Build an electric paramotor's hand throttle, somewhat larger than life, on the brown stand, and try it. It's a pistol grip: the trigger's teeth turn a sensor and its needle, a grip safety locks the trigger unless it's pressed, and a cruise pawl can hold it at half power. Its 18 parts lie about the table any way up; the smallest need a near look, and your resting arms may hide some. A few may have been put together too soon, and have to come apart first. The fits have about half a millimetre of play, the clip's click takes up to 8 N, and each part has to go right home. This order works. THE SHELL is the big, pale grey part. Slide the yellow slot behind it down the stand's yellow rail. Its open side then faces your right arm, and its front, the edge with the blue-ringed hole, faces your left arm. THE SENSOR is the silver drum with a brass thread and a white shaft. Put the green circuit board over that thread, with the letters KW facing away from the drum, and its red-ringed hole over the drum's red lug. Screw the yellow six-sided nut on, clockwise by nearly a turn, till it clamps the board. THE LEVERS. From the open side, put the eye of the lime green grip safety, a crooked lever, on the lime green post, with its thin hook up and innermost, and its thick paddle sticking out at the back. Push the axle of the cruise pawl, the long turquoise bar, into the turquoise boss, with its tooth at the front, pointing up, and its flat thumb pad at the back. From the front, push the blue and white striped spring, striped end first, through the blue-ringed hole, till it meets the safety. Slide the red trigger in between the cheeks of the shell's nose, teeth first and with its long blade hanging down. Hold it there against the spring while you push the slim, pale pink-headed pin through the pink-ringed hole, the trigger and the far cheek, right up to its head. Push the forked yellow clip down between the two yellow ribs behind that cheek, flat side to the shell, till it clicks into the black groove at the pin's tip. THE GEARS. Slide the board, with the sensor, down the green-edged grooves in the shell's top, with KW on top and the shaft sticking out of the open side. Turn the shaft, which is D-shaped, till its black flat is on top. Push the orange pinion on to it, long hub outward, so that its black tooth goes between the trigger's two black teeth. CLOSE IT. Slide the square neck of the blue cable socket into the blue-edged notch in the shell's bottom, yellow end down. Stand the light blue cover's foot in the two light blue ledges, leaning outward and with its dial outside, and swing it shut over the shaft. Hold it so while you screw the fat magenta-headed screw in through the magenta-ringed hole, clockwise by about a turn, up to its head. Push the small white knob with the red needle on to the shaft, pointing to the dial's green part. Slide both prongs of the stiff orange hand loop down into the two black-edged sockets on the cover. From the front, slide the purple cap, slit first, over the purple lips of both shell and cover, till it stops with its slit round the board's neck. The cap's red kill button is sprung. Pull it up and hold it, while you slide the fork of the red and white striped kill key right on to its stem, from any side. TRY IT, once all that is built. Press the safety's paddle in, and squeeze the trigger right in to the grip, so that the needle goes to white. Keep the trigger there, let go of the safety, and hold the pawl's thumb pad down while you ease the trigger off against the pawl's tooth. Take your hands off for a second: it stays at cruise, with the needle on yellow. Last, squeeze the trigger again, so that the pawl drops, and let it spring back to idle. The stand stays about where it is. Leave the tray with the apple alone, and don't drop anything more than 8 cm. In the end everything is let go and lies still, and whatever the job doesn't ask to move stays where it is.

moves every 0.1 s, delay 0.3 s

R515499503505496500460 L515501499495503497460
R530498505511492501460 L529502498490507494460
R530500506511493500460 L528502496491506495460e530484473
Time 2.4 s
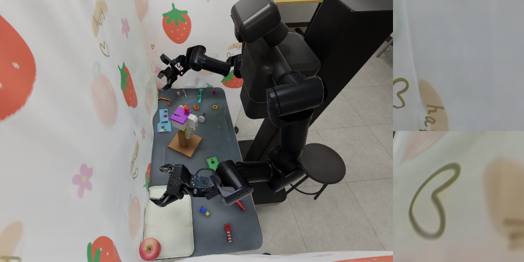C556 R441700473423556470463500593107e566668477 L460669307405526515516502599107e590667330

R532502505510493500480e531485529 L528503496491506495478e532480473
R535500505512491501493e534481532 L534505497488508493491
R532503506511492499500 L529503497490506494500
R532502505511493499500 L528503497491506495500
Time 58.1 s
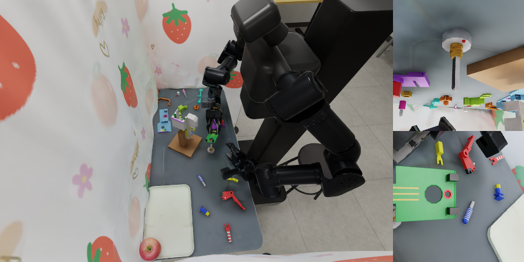C556 R527710389500568427408530527038e562658500 L545723375460542581485409539064e625644318

R501504500514495511490
R500506498509497507490
R501507496503498503490
R500510500
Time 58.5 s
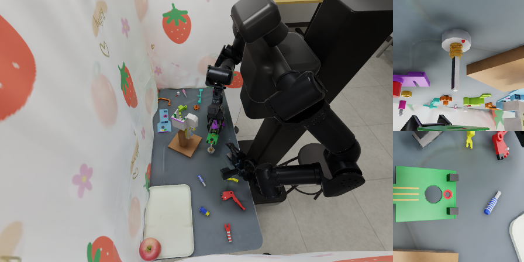C556 R527712392492583444404509527038e556661494 L545723375460542581485409539064e625644318

R500509500502500501490
R499509502
R500508500502499501490
R500508501
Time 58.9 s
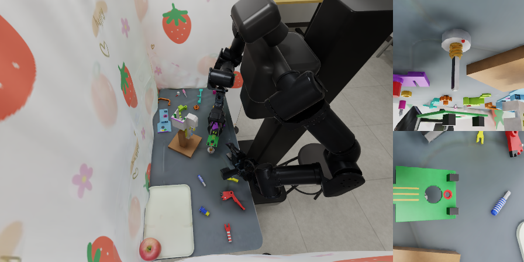C556 R527715391489585449403503525038e554663491 L545723375460542581485409539064e625644318

R500506500
R500504501
R499502501
hold
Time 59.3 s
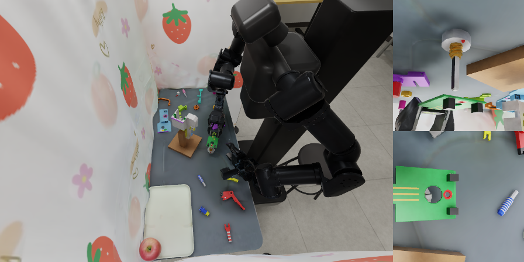C556 R527718392489586450403502524038e553663490 L545723375460542581485409539064e625644318

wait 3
R500503501
R500504500501500501490
R500505501
R500505500
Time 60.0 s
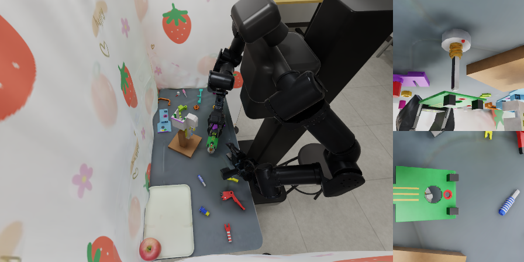C556 R527719392489586450403501524038e553663490 L545723375460542581485409539064e625644318

R500505500
R500505500
R500505500
R500505500
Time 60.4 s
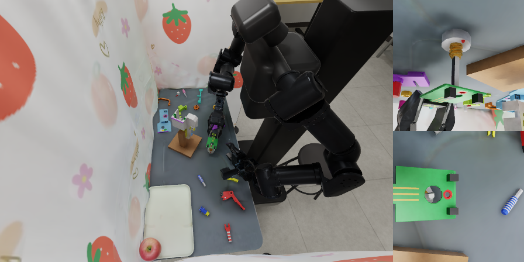C556 R527721392488586451403500524038e553663490 L545723375460542581485409539064e625644318

R500505501
R500505501
R500505501
R500505500e494499500
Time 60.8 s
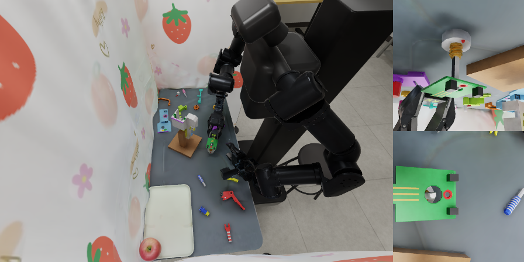C556 R526723392488586451403500524038e553663490 L545723375460542581485409539064e625644318

R500505500e493499500
R499505501
R500505501501500499490
R500506501
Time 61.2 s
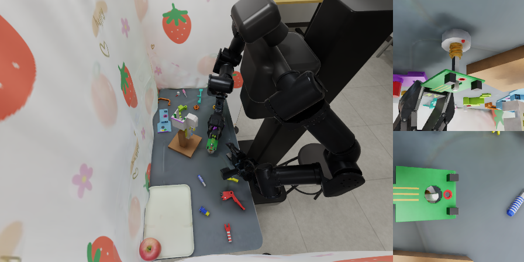C556 R527725392488586451403500524038e553662491 L545723375460542581485409539064e625644318

R500505499
R500504499
R500504499
R500504499
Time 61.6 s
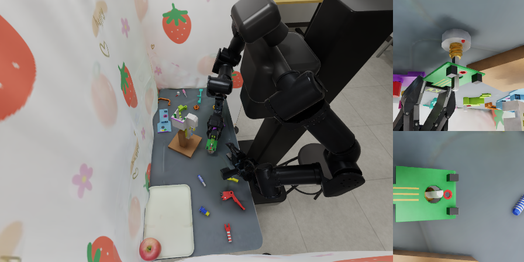C556 R526727392489587452403501524038e552662491 L545723375460542581485409539064e625644318

R500505499
R500505499
R500504500
R501504500
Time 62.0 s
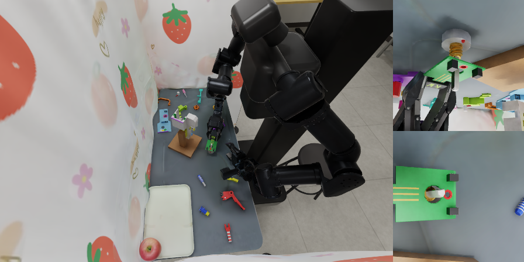C556 R526729392489587452403501524038e552662491 L545723375460542581485409539064e625644318

R501505500
R501506500
R500503500
hold
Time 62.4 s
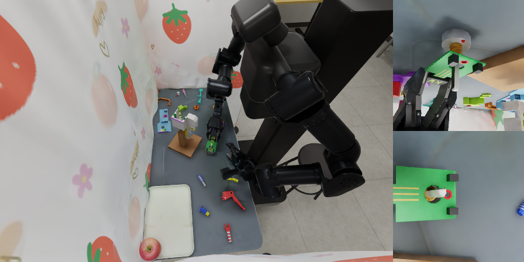C556 R526730392489587452403501524038e551662491 L545723375460542581485409539064e625644318

hold
hold
hold
R501500499
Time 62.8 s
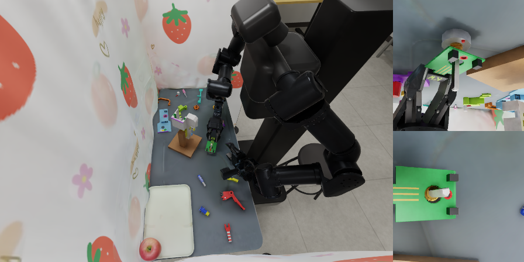C556 R526732392489587452403501524038e551662491 L545723375460542581485409539064e625644318

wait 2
R501501499
R501502499
R501503500
R500503500
R500503501
R501503500
R501503500
R501505500
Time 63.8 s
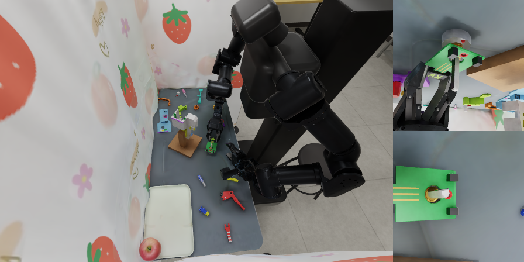C556 R526732392489587452403501524038e552662491 L545723375460542581485409539064e625644318

R500507500
R501508501
R501508501
R501505500
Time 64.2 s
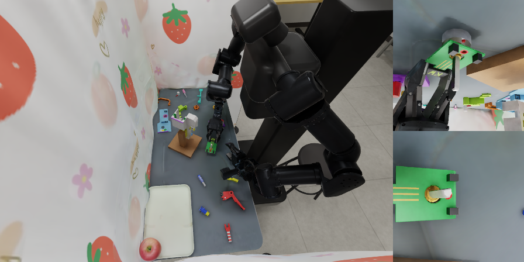C556 R526734392489587452403501524038e552662490 L545723375460542581485409539064e625644318

R501503500
R500503500
R500503500
R500503500
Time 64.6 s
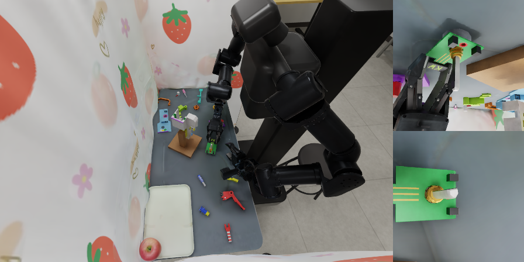C556 R526736392489587452403501524038e552663490 L545723375460542581485409539064e625644318

hold
hold
hold
hold
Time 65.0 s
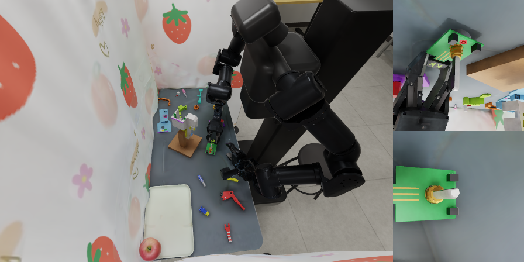C556 R526737392489587452403501524038e552663490 L545723375460542581485409539064e625644318

R500501501500499500514
R500501501500499500514
R500500501500500500512
hold
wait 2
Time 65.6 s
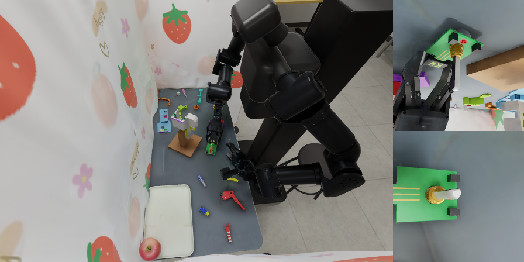C556 R526737392489587452403501524048e552663490 L545723375460542581485409539064e625644318

hold
R503486510500503499500
R504471520501506499500
R505473529502512498500
R506481531502517497500
R507492521501511497500
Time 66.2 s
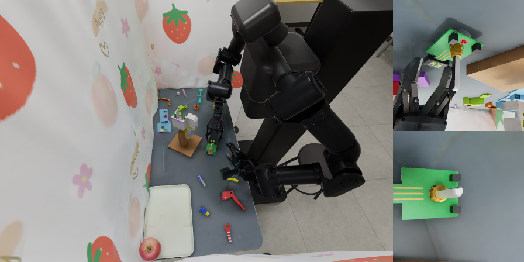C556 R527734395488587452404501526050e554662492 L545723375460542581485409539064e625644318

R507494522501511497500
R505491530503516497500
R506494523502511497500
R507495521501511497500
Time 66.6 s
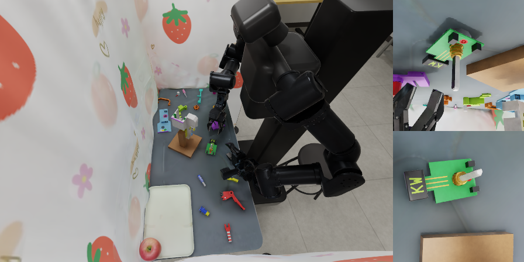C556 R528726405482588457410503543050e565660497 L545723375460542581485409539064e625644318

R505493530502515497500
R507496522502511497500
R507497523502512497500
R506495530502516497500
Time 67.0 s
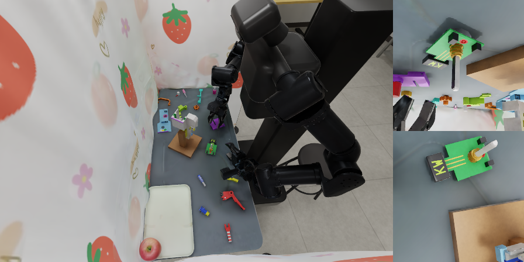C556 R529723415477590464420504559050e576657500 L545723375460542581485409539064e625644318

R506498523502511498500
R508499523501511497500e521488503
R505497530502516497500e527485501
R504500525503512498500
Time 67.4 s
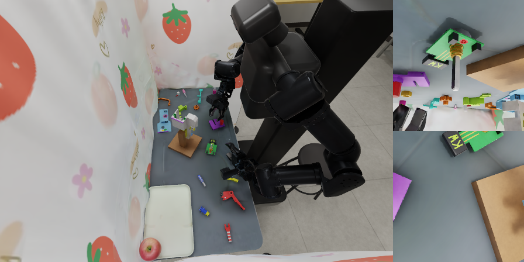C556 R530722426474592471432504573050e588653500 L545723375460542581485409539064e625644318

R505501524502512498500
R506500531502516497500
R506501523501511497500
R506502523501511497500
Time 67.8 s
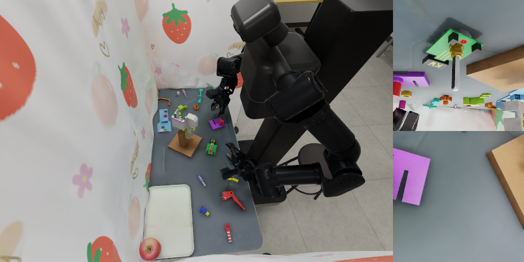C556 R532721436472593478446504584050e597648500 L545723375460542581485409539064e625644318

R505503531502516497500
R504503524502512498500
R505504521502511498500e510492497
R503504522502512498500e509493496
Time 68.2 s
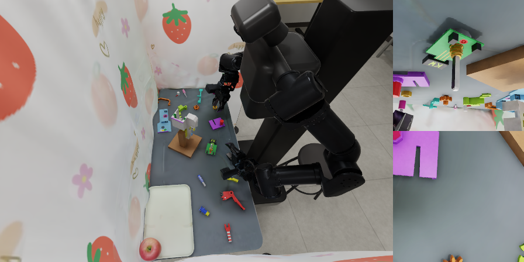C556 R533721446472595485462504592050e605644498 L545723375460542581485409539064e625644318

R504506525503511498500
R502503515501507499500
R501507508500504499500
R499510506500504499500
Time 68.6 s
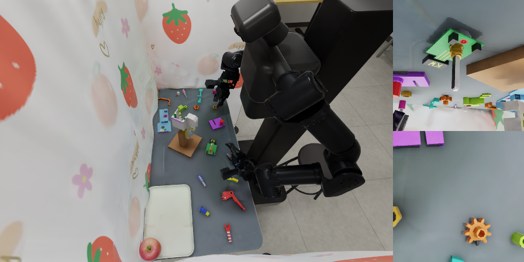C556 R534722456473596492478502597050e610641495 L545723375460542581485409539064e625644318

R499510506501504499500
R497508504
R497507503500502500500
R498507503500502500500
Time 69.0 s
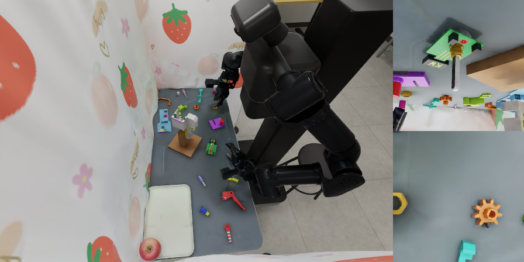C556 R535725459474596495484501599050e612641494 L545723375460542581485409539064e625644318

R498507503500502500500
R498507503500502499500
R499504501
hold
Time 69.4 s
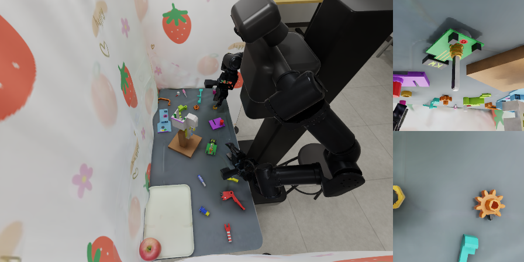C556 R534728461474596496487501599051e611642493 L545723375460542581485409539064e625644318

hold
hold
hold
R498507500500501501500
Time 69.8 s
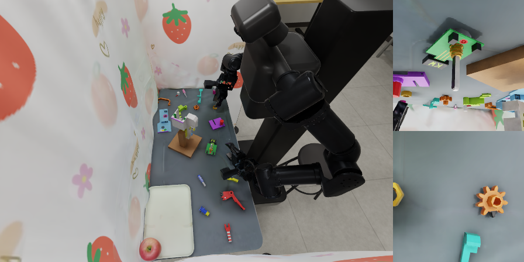C556 R534730462475597496488501599051e611643492 L545723375460542581485409539064e625644318

R497512499
R500510498
R498508499
R498508500
R497508500
R498506499
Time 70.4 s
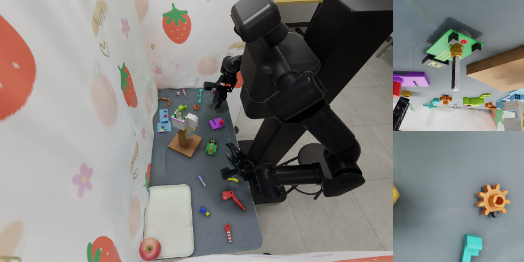C556 R533733461474596497490501599051e610644492 L545723375460542581485409539064e625644318

R497506499
R498507499
R498506500
R499503500
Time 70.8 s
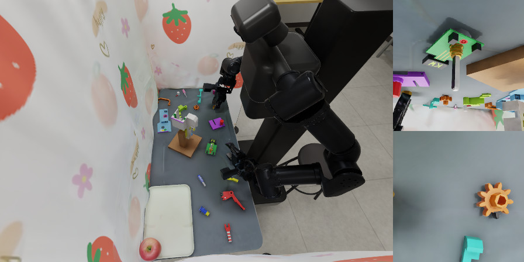C556 R532736461474596497490501599051e609645492 L545723375460542581485409539064e625644318

hold
hold
hold
R499500500500500501460
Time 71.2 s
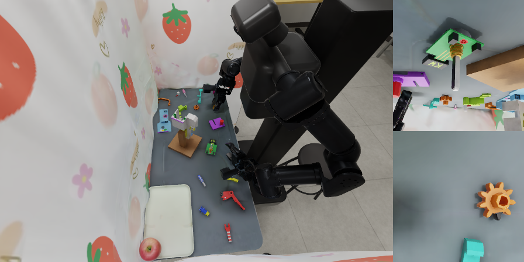C556 R532738461474596497490501599051e608646492 L545723375460542581485409539064e625644318

R500500500500500501460
R502501500500500500462
R501501500500500499474
R501500500500500499474
R501500500500500500474
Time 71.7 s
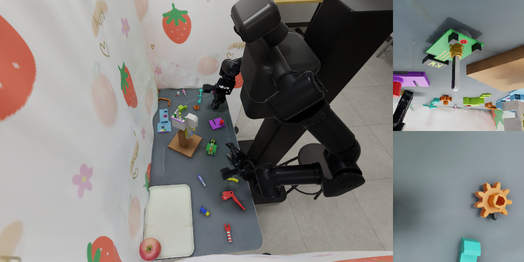C556 R531738461473596497490501599028e608645492 L545723375460542581485409539064e625644318

hold
hold
hold
hold
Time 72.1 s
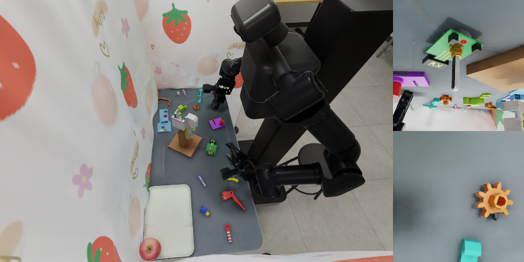C556 R531738461473596497489501599028e608646492 L545723375460542581485409539064e625644318

R499483498
R498465495
R489466484
R484477475
R482484472
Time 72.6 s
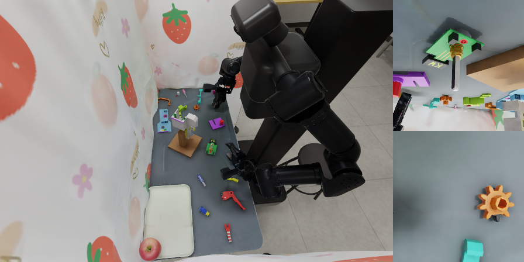C556 R532734461475597497489501599028e609646491 L545723375460542581485409539064e625644318

R480488469e483520485
R480491466e479521484
R481493469
R481494468
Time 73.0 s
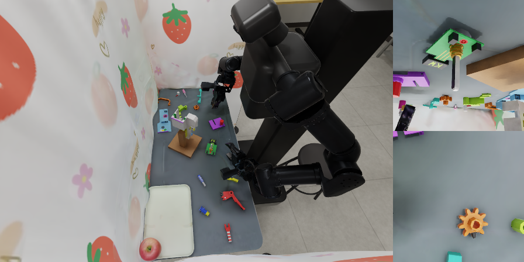C556 R529725452475597497489500599028e607651483 L545723375460542581485409539064e625644318

R480496466
R481496466e478516483
R481498466e476514488
R482501468
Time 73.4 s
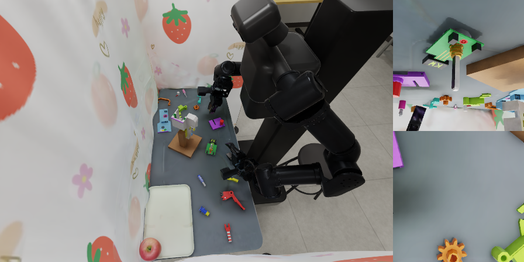C556 R523723440474597498489499599028e601658474 L545723375460542581485409539064e625644318

R483500468
R483504468
R483508470e474510495
R485507473e474509502
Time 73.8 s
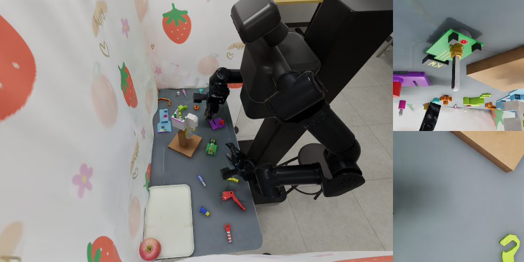C556 R517724427474597497489500599028e593664467 L545723375460542581485409539064e625644318

R489505485
R493508492
R496512497e486503515
R497512499e485502520
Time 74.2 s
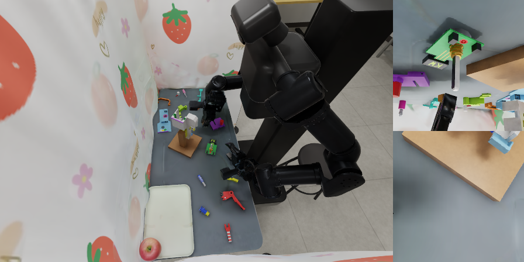C556 R513727416474596497489501599028e585667464 L545723375460542581485409539064e625644318

R497510502
R497507500
R497507499e488501511
R497507499e486501513
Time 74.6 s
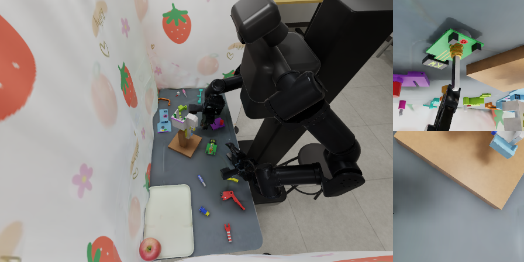C556 R512731414474596496490501599028e581667468 L545723375460542581485409539064e625644318

R496507502
R497505500
R497502500
R498500500e493500504
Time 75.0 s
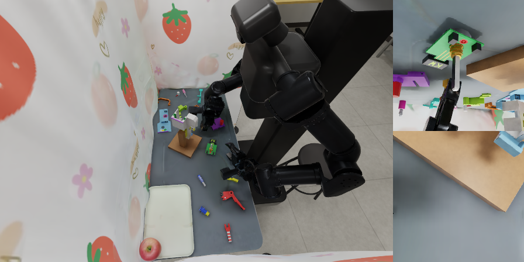C556 R511734414474596496489501599028e578667472 L545723375460542581485409539064e625644318

R497499500e493500505
R497499501
R497499501
R498499501
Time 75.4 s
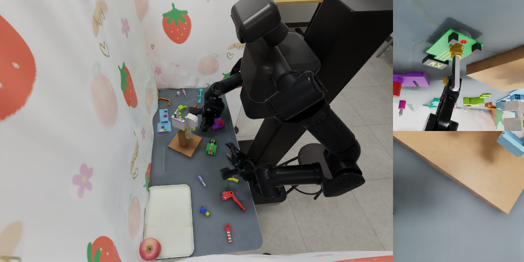C556 R511736414474596496489501599028e577668473 L545723375460542581485409539064e625644318

R498499501
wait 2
R499503500500500499490
R498506500
R498505500
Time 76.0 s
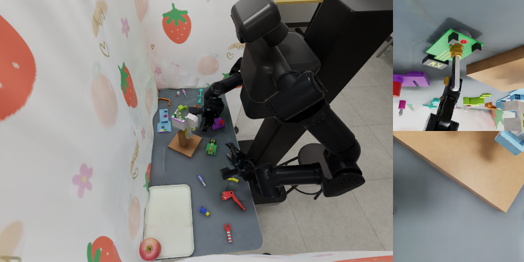C556 R511735414473596497489501599028e576668474 L545723375460542581485409539064e625644318

R499503499
R500502499e491500508
R501502498e490500509
R500503501
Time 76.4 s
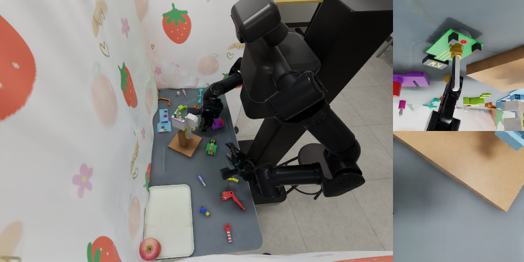C556 R510737414474597497489501599028e575668474 L545723375460542581485409539064e625644318

R501502500
hold
hold
hold
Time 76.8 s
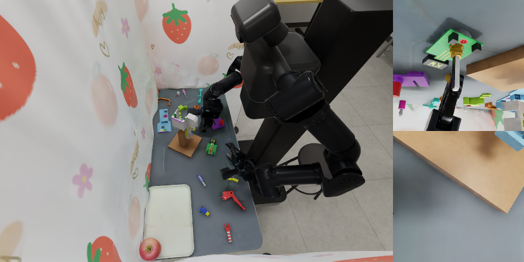C556 R510738414474596497490501599028e573668476 L545723375460542581485409539064e625644318

hold
R501501500501500499514 L500500500499500500486
R501501500501500499512 L500500500499500500486
R502486502499501501509 L508499501498505503490
R503470504497503503500 L516500501495510505500
R504471506498503502500 L517500502495510504500
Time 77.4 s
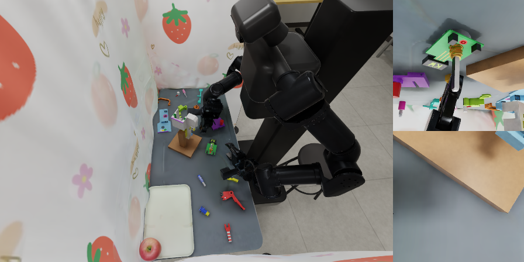C556 R510738414474597497489500599032e573667476 L545723375460542581485409540057e625644318

R498476514497505504500e511493517 L516500503496510504500
R490476521495509506500e514490523 L518500503495511504500
R490480524495509506500 L517499502495510504500
R490482523495508506500 L517499503495511505500
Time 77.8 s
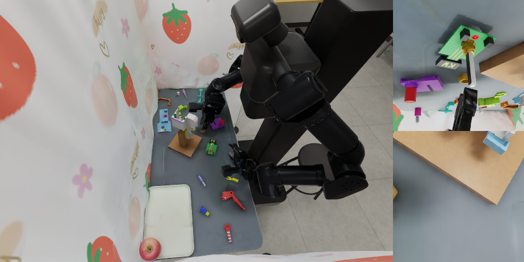C556 R511728415471595495493504600038e577666479 L550723375467545583495411546051e625642315

R488481527495509507500 L518500504494512505500
R488483525496509506500 L516499505495510504500
R488484526496509505500 L513498509496510504500
R486483526494510506500 L511499512495511505500
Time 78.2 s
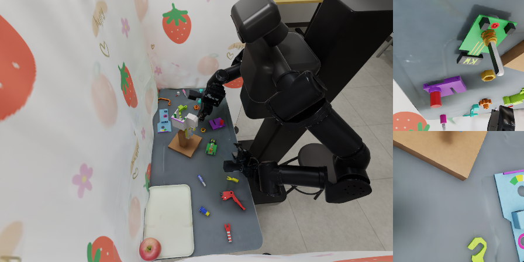C556 R505719424461591491505512599038e582662487 L557724376476550584509415553051e625639310

R487485526495509506500 L507498513495510505500
R488485526496509506500 L501498515495510505500
R486483528495510506500e518490503 L497498516495512505500
R488485526495509506500e516491501 L495497515496511505500
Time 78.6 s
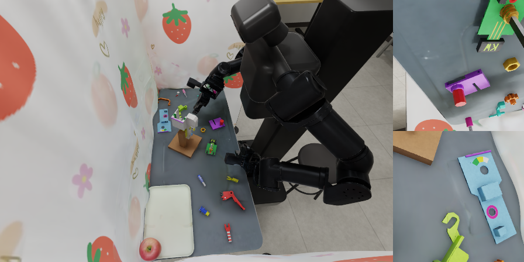C556 R499712433451586489516522596038e588657493 L562724379485555582522420557051e624637307

R487485525495509506500 L492498514495510506500
R486484527495510506500 L492499515495511506500
R487484525495509505500 L491497514496510505500
R487484525495509505500 L490498513495510505500
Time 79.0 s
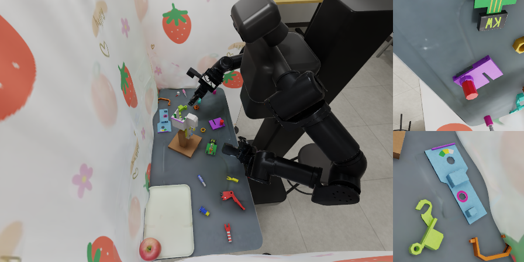C556 R493705443441580489525531592038e594653495 L561723385494560580535427558051e619641305

R485483527494510507500 L489498513494512506500
R487485525495510506500 L489497513496511506500
R495493514498506502500 L486497516495512507500
R499498504 L486499517493514508500
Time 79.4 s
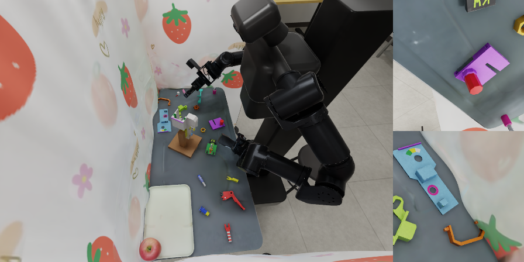C556 R486697453433573490533542585038e598651496 L559724390502566575549434557051e612647305

L482496521494515509500
L482496520493516508500
L481496520493516508500
L480496520493516509500
